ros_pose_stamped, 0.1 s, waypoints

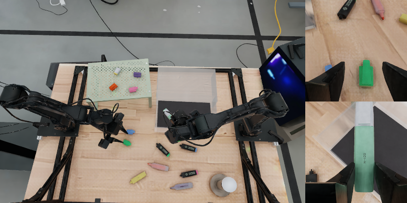R -6 -93 131, 44 35 -83, 63 -78 1, 23. L -63 161 74, -29 -69 -66, -93 37 2, 45. Camera -292 5 1032, 40 2 -91, 3 -100 -1
right_pose: {position: {x: -0.0063, y: -0.0933, z: 0.1311}, orientation: {x: -0.901, y: -0.322, z: -0.275, w: 0.094}}
right_gripper: {position: 0.0226}
left_pose: {position: {x: -0.0634, y: 0.1612, z: 0.0740}, orientation: {x: 0.513, y: -0.753, z: 0.223, w: 0.345}}
left_gripper: {position: 0.0445}

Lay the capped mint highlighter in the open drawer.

right_pose: {position: {x: 0.0360, y: -0.0967, z: 0.0885}, orientation: {x: -0.956, y: -0.153, z: -0.246, w: 0.035}}
right_gripper: {position: 0.0000}
left_pose: {position: {x: -0.0621, y: 0.1892, z: 0.0554}, orientation: {x: 0.494, y: -0.749, z: 0.235, w: 0.374}}
left_gripper: {position: 0.0460}
